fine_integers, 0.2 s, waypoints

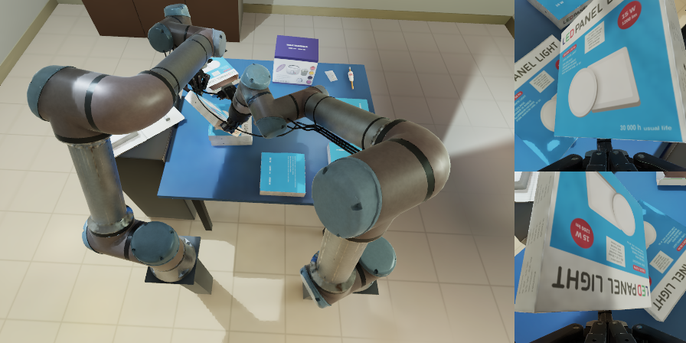R 439 135 180, 14 29 -95, 70 -71 -11, 0. L 584 276 181, -30 -13 -95, -70 71 12, 0. Camera -189 28 986, 49 1 -87, 5 -100 2
43864,13514,18042,-26899,-10791,-3524,0,58416,27619,18114,10911,-25919,82,48

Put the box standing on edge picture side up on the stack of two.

44238,13411,18141,-26896,-11132,-3809,40,58394,27585,18095,11116,-25921,450,5
